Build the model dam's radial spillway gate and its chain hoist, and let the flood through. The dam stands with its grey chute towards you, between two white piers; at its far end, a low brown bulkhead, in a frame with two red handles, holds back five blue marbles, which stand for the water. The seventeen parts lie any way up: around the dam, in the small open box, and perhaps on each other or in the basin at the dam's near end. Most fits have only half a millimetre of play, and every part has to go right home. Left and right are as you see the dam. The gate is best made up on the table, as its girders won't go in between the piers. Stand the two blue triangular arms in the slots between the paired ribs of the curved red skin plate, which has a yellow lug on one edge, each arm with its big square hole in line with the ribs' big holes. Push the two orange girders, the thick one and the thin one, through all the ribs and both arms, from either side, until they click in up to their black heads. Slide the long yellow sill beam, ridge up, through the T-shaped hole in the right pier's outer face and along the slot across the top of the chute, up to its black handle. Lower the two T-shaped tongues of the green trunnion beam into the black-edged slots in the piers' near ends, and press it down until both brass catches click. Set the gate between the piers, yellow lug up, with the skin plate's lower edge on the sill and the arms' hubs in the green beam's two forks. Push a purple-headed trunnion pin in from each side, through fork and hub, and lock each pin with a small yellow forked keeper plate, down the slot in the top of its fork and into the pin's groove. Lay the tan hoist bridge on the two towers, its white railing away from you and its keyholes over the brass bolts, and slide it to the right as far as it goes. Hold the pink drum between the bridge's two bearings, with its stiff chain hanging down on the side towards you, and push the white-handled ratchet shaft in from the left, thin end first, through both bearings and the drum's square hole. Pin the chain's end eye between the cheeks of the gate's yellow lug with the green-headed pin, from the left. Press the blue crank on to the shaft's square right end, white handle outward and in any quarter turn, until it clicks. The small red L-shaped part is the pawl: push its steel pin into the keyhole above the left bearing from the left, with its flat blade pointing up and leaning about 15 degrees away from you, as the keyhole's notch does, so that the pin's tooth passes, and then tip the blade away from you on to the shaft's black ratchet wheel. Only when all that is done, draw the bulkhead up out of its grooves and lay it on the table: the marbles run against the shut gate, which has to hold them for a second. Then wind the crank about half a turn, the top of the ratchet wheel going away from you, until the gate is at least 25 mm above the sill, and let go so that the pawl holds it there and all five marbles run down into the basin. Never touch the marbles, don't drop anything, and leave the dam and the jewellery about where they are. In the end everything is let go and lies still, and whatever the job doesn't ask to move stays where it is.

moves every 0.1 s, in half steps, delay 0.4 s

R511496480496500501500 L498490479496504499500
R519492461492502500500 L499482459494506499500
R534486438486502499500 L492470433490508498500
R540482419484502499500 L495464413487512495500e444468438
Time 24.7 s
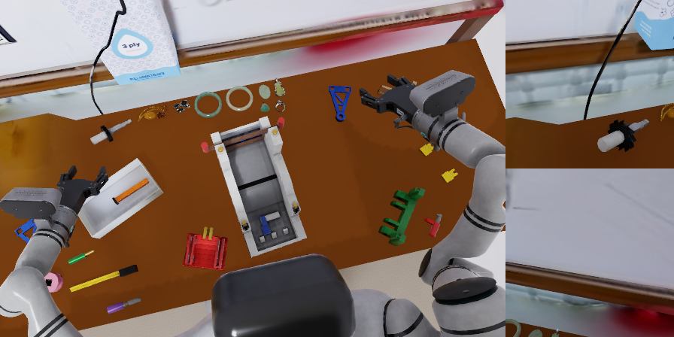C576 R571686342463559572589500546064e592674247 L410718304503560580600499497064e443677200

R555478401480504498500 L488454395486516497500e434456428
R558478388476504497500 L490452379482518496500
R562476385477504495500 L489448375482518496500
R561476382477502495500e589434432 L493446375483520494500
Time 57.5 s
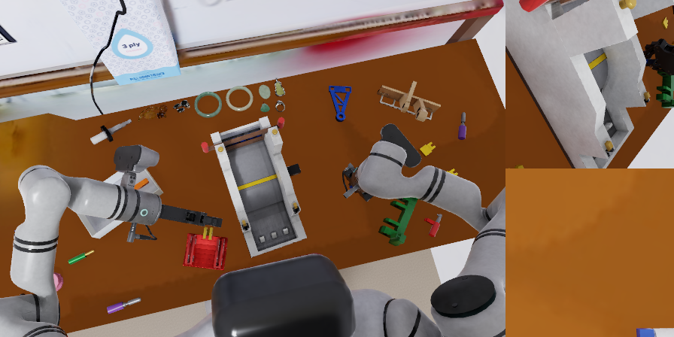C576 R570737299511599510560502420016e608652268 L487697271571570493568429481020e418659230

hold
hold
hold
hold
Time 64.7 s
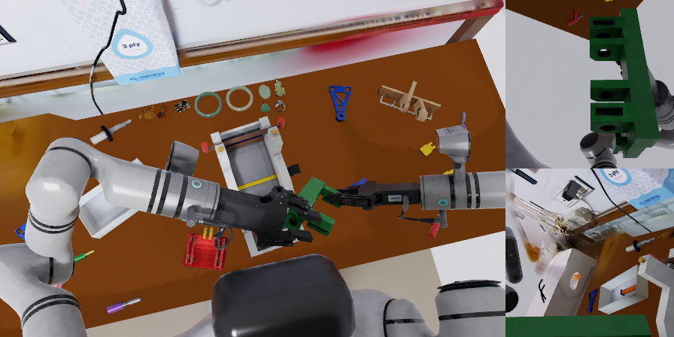C576 R541669280408539503536581547019e621654228 L527636263594531483533442575029e426649250

L495498515498506500500
L492496529496510499500
L489492543494512499500
L483490549493514496500
L482490551493514494500
L484492546493512494500
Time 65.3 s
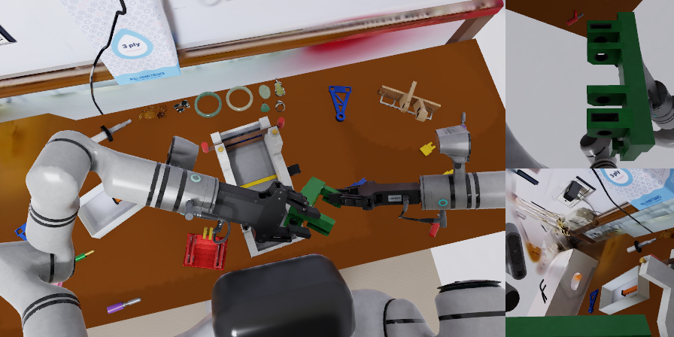C576 R541669280408538503535581547019e621654228 L526636265593530481534443574029e427647252

L483504549493512492500
L480514555492512488500
L487554530493506484500
L495592503498502483500
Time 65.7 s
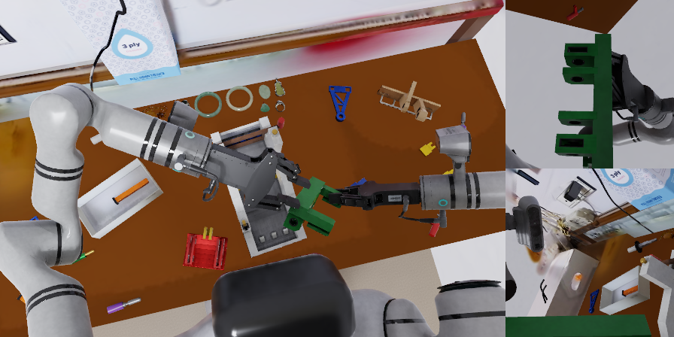C576 R541669280408538503535581547019e621654228 L523635276592526471539445574029e432642258

L510598482496498489500
L526580467495496493500
L542544468499498494500
L550522476
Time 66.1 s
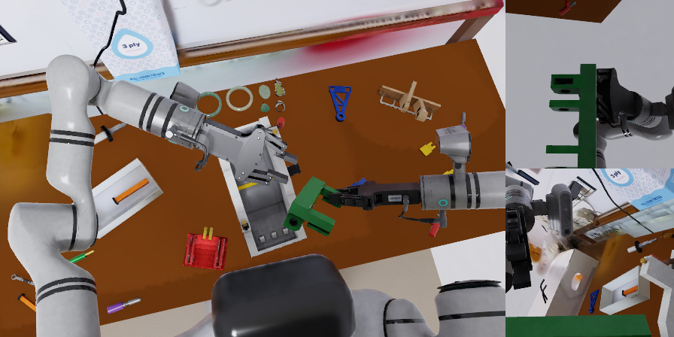C576 R541669280408538503535581547019e621654228 L520643284592516466537443573029e438639262

L547506484
L536506487
L518502494500500500470
L505500497500500500470
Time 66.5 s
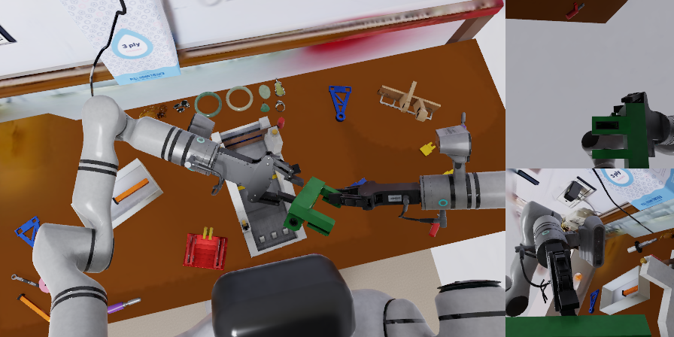C576 R541669280408538503535581547019e621654228 L526656279594511467533442574029e440652255

L500500500500500500482
L500500500500500500483
L500500500500500500483
hold
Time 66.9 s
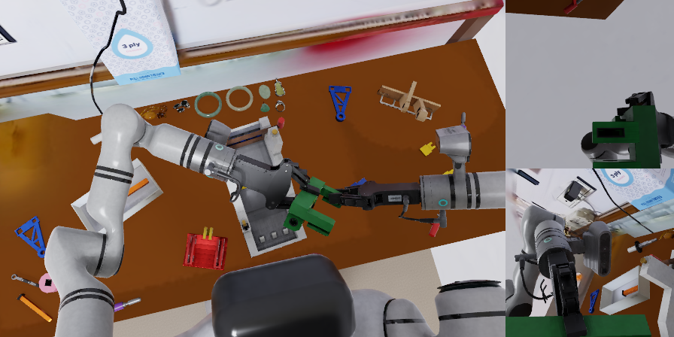C576 R541669280408538503535581547019e621654228 L532657277594511466533442574018e443655254

hold
hold
hold
R500500500500500500514
R500500500500500500511
R500500500500500500509
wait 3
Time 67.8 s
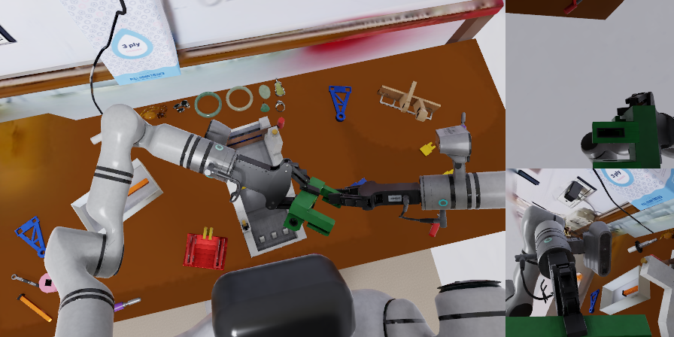C576 R541668279408538503535581548024e621654228 L532657277594511467533442574018e443655254

hold
R520492500
R541484499
R527510469482510508500
R501538441466520517500
R476574433457526517500 L498508500512500503490
R461598444458526515500 L496516499523500505490
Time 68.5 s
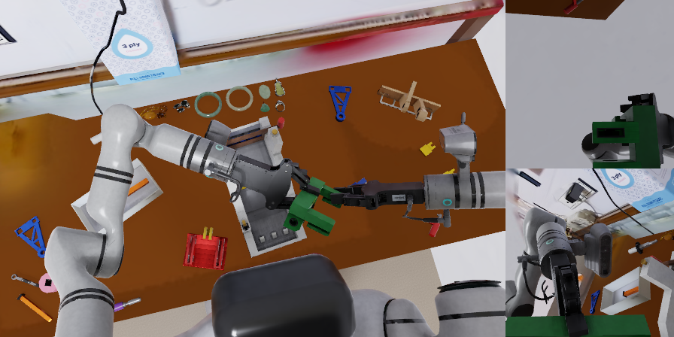C576 R543667280407538503535581548029e621654226 L532657277594511467533442574018e443655254

R451608452463522510500 L492526500537502510490
R449612460466520507500 L490532500544504512490e472490498
R450608464469516501500 L488540499554508514490e469486499
R450602466471512500500 L484544500562510518490
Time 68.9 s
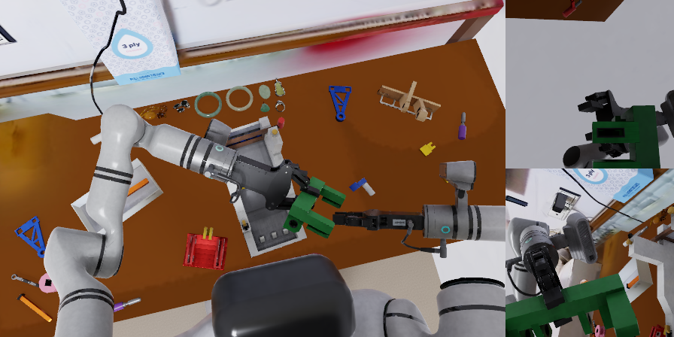C576 R542678269405530508531592523029e614657212 L532658276593514467534438571018e442655254

R453588471478508499500e448520486 L484546500563514520490
R456578476482506498500 L484546500563516520490
R463564482486504497500 L485546501563522522490
R469554485488502497500 L485546501561524522490
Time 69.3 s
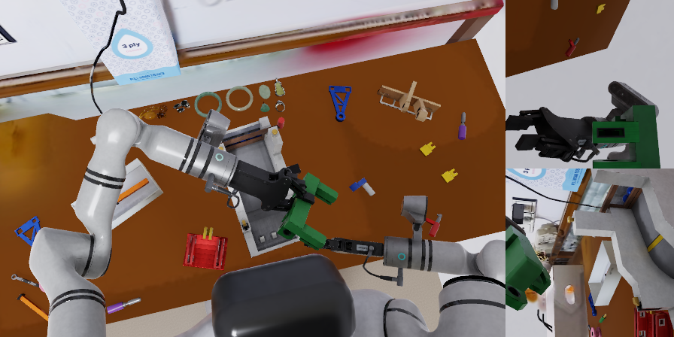C576 R532701261405530513530595496029e600663201 L530665275590533470543421543018e438653254

R475542490492502498500 L485544501558528523490
R479532495494500499500e508502508 L485544501558532525490
R488516497e521496507 L485542501556536527490
R502504498 L485542501551536528490
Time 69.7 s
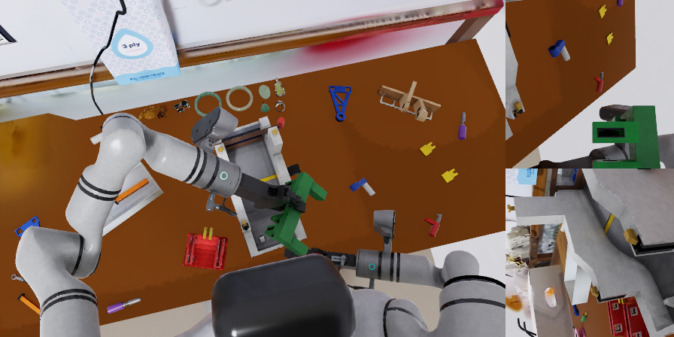C576 R524716256407533512531594483029e592666199 L527675275579557479558419498018e434650254

R502502498 L485542501549540529490
L485542501546544531490
L485538501542542532490
Re520492502 L487536501536540531490e538482521
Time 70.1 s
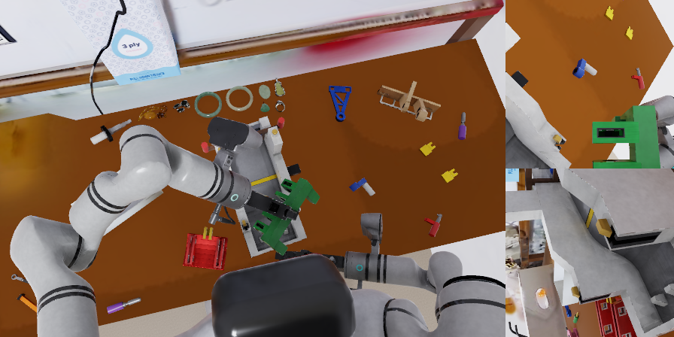C576 R521721255407534512532593480029e592667200 L524683274565575487564436457018e434647256

Re524492503 L492532500531538525490e539486517
R504502499 L492528498525534524490
L494524501520528521490
L495520503517524518490
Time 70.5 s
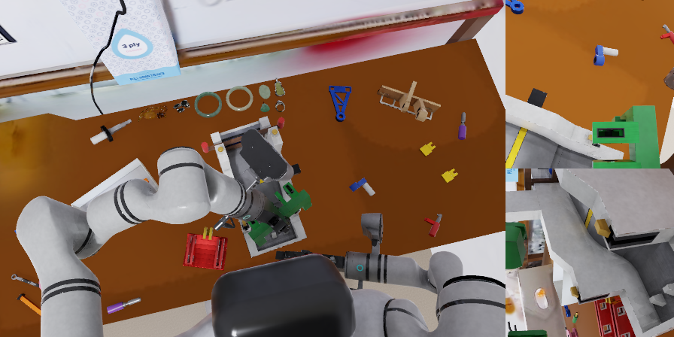C576 R521721255407534512532593480029e593666200 L520693274542591499554474420018e440641262

L497520503510514510490
L499522504505506505490
L501514504
Re514496503 L502504502
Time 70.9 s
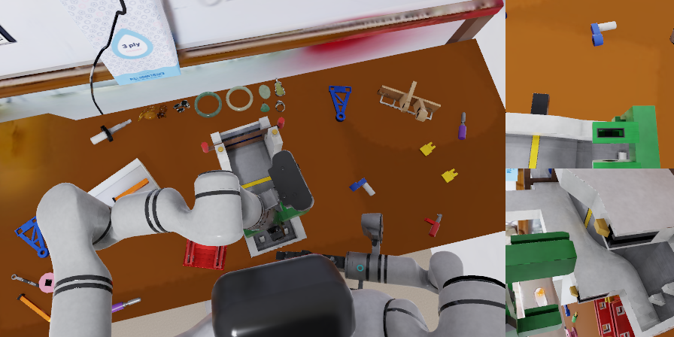C576 R521722255407535511532593480029e595666201 L518699273527596506537495407018e447638265

Re512496503
hold
hold
hold
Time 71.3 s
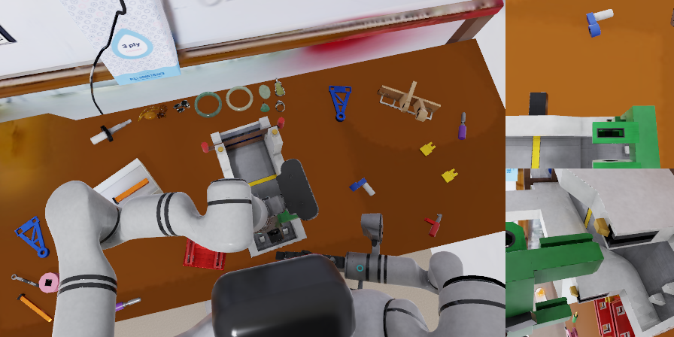C576 R521722255407534512532593480029e595665201 L518702273524597507532499405018e449638265

hold
hold
hold
hold
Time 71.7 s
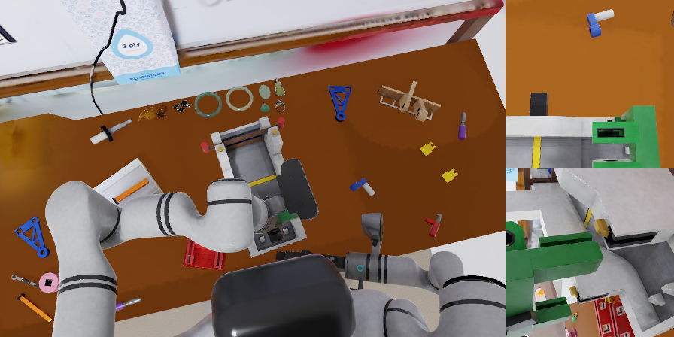C576 R521722255407535512532593480029e596665201 L518702273524597507532499405018e449638265

hold
L498502500
L498504500
L500506502
L500506502
L500506500
L500506500
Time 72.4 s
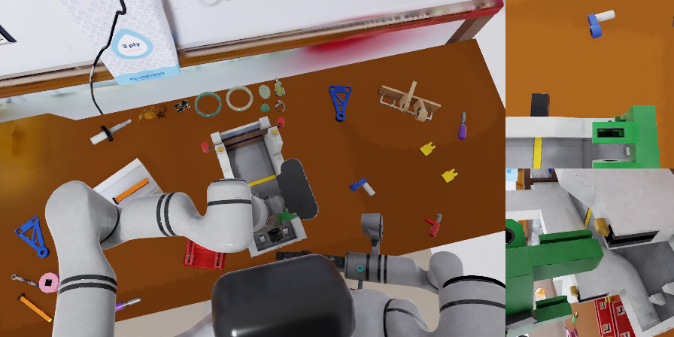C576 R521722255407535511532593480029e597665201 L518702273524597508532500405018e449638265

L500508500
L500508502
L500508502
L500506500
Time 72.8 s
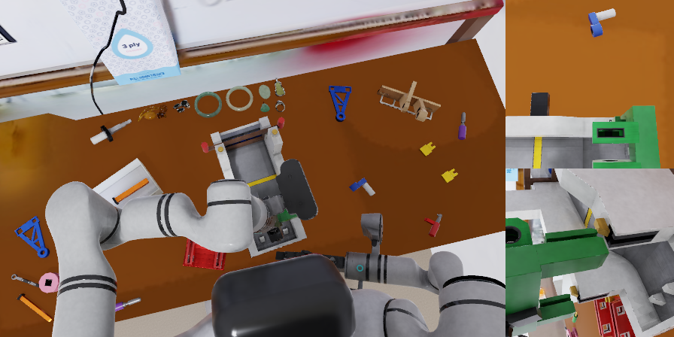C576 R521722255407535511532593480029e597665201 L518703273524597508532500405018e449639265

L498506500
L498508502
L498508502
L497506503
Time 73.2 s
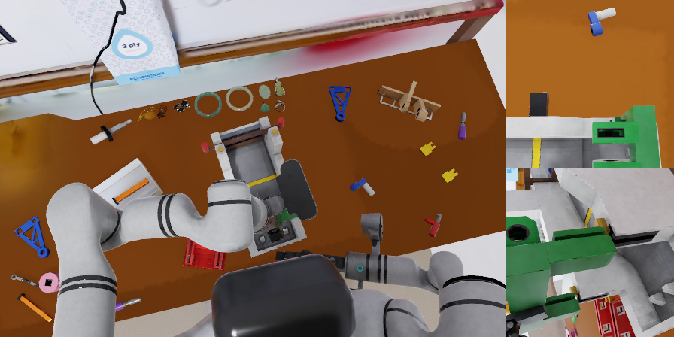C576 R521722255407535511532593480029e597665201 L518704273524597508532499405018e448640265

L497510503
L497512503
L497512503
L500504502
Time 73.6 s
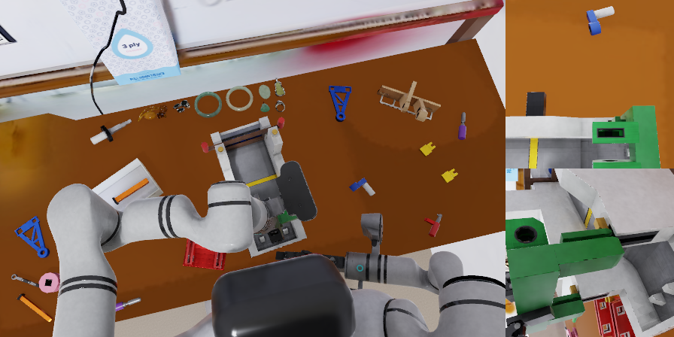C576 R521722255407535511532593480029e597665201 L518705273524597507532499405018e448640264

hold
hold
L500508502
L500516502
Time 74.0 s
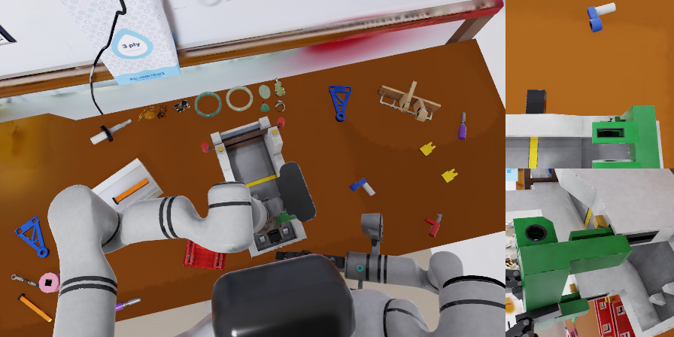C576 R521722255407535511532593480029e597665201 L518707273524597508532499405018e448641264

L500518502
L500518502
L500518502
L500516502
L500512502
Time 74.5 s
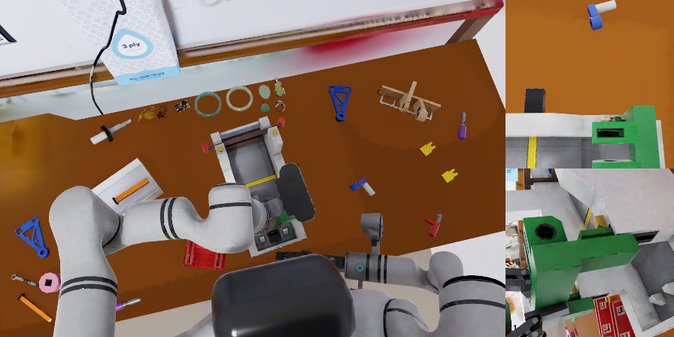C576 R521722255407535511532593480029e597665201 L518709273524597508532499405018e448642263

L500508502
L500506502
L500506502e495490503
L500506502e495490505
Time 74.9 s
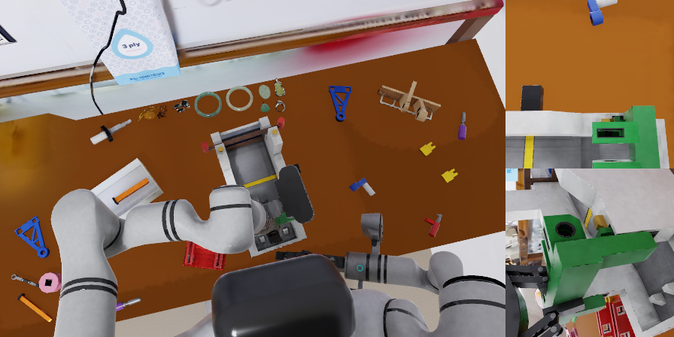C576 R521722255407535511532593480029e597665201 L518712273524597508532499405018e448644262

L500504502
L500506500
L500506500
L500506500
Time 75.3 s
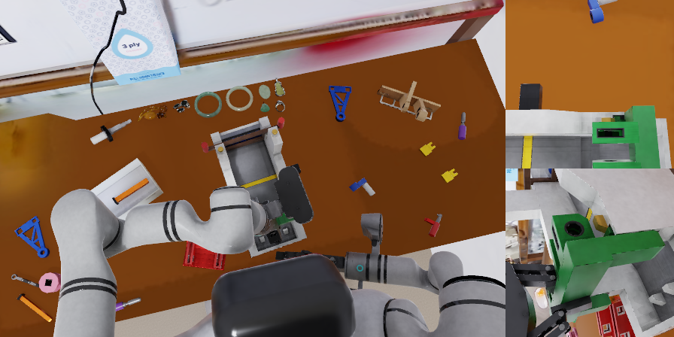C576 R521722255407535511532593480029e597665201 L518714273524597508532499405018e447644262

L500506500
L500506500
L500506500
L500506500
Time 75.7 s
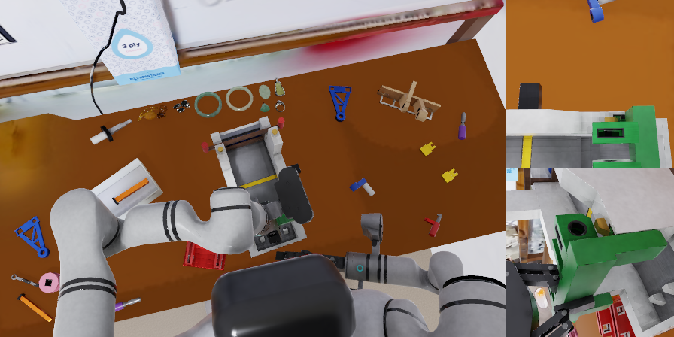C576 R521722255407535511532593480029e597665201 L518714273524597508532500405018e447643262

L500506500
L500506500
L500506500
L500506500
L500506500
L500506500
L500506500
L500506500
L500506500
L500506500502500500514
L500506500502500500509
L500504500500500500507
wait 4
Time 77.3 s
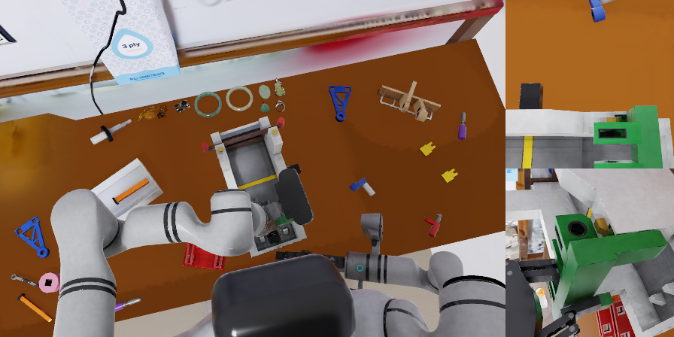C576 R521722255407535511532593480029e597665201 L518715273524597509532501405026e447644262

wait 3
R497486495508490502500 L494480499
R493474492516478501500 L488462497
R488464489528464504500 L482454500
R487460487536456504500 L477454501
R482456490544446504500 L460438504
R479456493550440505500 L444422504
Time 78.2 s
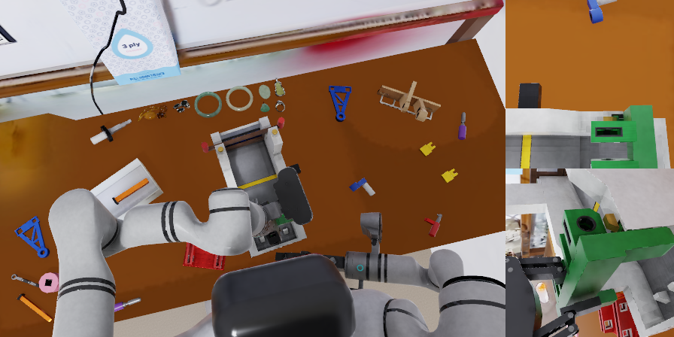C576 R520720254406534508532593485029e598665203 L518713273524597508532499405026e446643263

R476458499552436505500 L423412507
R475462503552434505500 L410408509
R474468507554434506500 L397416510
R475474511554434506500 L392424509
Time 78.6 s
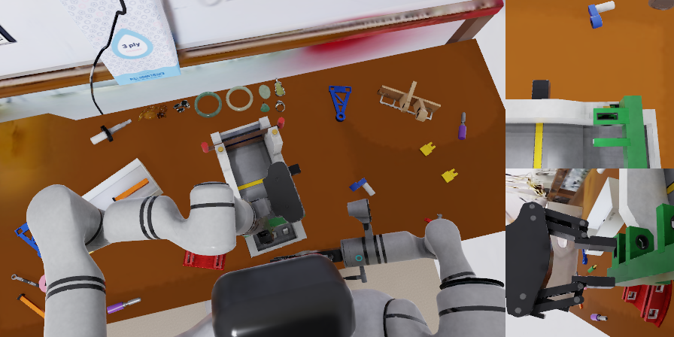C576 R517711252406532485528593523029e603667216 L512701272525597507532499405026e441637264

R474478515552434505500 L388440506e422470456
R473482519552434505500 L388452506e424478446
R472488525552434505500 L395474503
R469490528550434505500 L403486505
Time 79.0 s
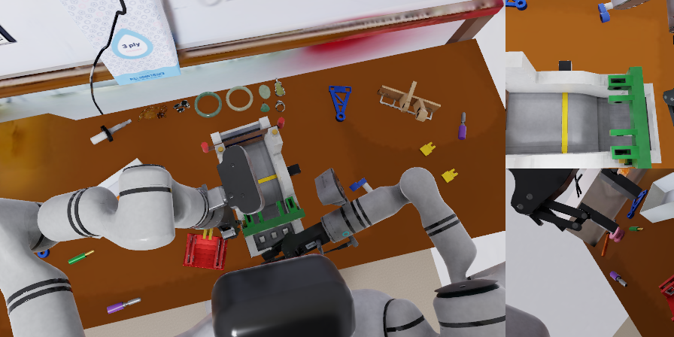C576 R511704252419539457502577564029e602669242 L494682273525596508531500405026e427626261

R466494531548434504500e398450598 L420500503
R466498533548436504500e394444579 L432508501
R465502537548436504500 L451512499e468494458
R466506542549434503500 L461514500e475492466
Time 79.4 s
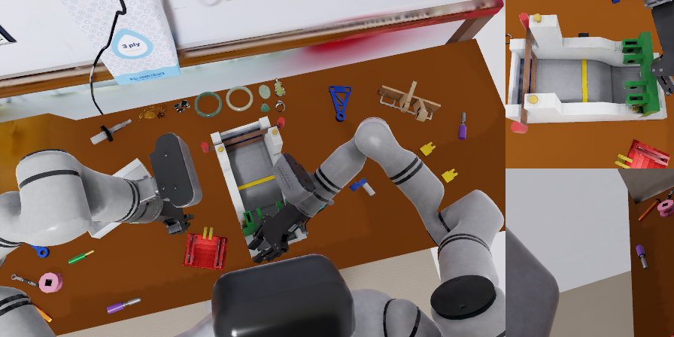C576 R506700257442556441464547580029e590663268 L473674275525597508531500405026e413622251

R466510544545438500500 L479508502
R465512546543442499500 L492504500
R470516543537450498500
R471516541533456497500
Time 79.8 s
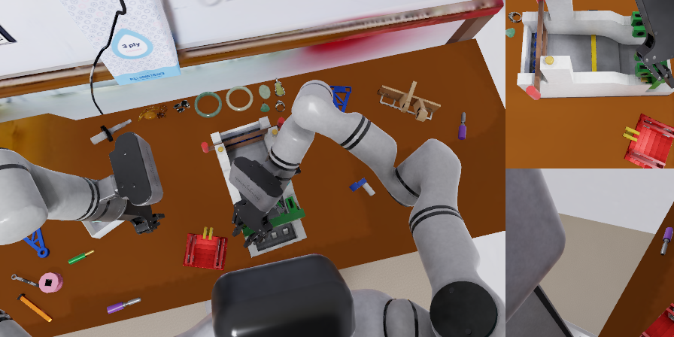C576 R499701265468575443426518565029e570651285 L461675275524597508531500405026e406623242

R475518538527464498500
R477518532523470499500
R484516525519478498500 Le497488495
R487512520515484497500 Le495488495
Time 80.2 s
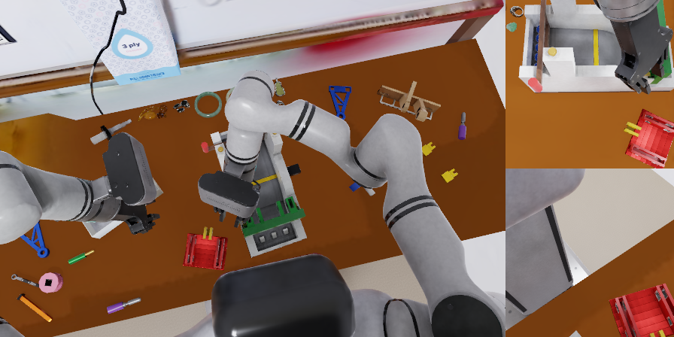C576 R493704274488590459406503533029e551638288 L460676275524597508532500405026e404622240

R494508511507492497500
R498504502
hold
hold
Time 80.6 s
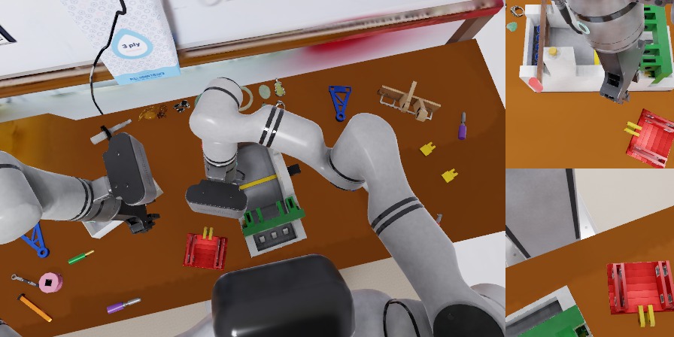C576 R489707281496596472401500514029e542633287 L459676275524597508532500405026e404622239

hold
hold
hold
hold
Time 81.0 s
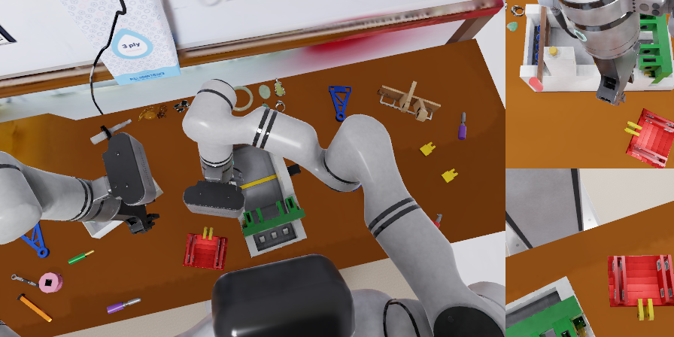C576 R489707282497596474401500512029e540632286 L459676275524597508532500405026e404621239

hold
R498508483
R495516468
R493532449498498502500
R493544441
R494558445
